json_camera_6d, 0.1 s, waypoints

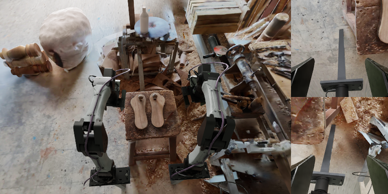R 267 41 901, -6 34 94, 98 -14 12, 86. L -177 63 908, 1 36 93, 100 5 -3, 86. Camera 952, 0 -54 -84
{"right": {"position": [0.267, 0.041, 0.901], "rotation": [-0.168, -0.929, 0.331, 0.984, -0.136, 0.116], "gripper": 0.086}, "left": {"position": [-0.177, 0.063, 0.908], "rotation": [0.057, -0.932, 0.357, 0.998, 0.050, -0.029], "gripper": 0.086}}

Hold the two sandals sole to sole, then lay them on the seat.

{"done": true}
